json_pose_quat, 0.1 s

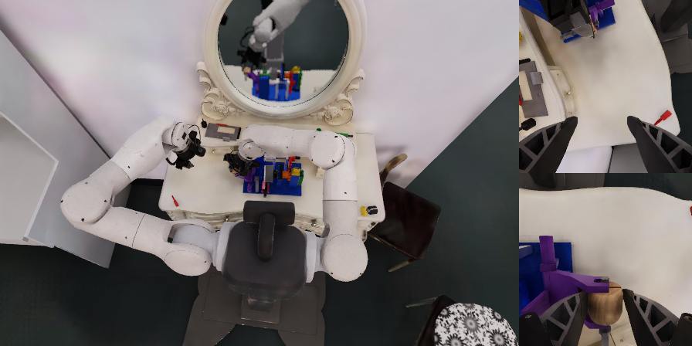R 407 134 111, 0 31 -95, 0 95 31, 36. L 387 291 231, 19 -10 -98, -94 28 -21, 56. Camera -199 12 1242, 47 2 -88, 6 -100 1
{"right": {"position": [0.407, 0.134, 0.111], "rotation": [0.001, -0.001, -0.988, -0.155], "gripper": 0.036}, "left": {"position": [0.387, 0.291, 0.231], "rotation": [0.047, -0.591, 0.799, -0.098], "gripper": 0.056}}

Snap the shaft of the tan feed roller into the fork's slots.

{"right": {"position": [0.407, 0.129, 0.109], "rotation": [-0.001, -0.001, -0.988, -0.154], "gripper": 0.000}, "left": {"position": [0.388, 0.291, 0.231]}}
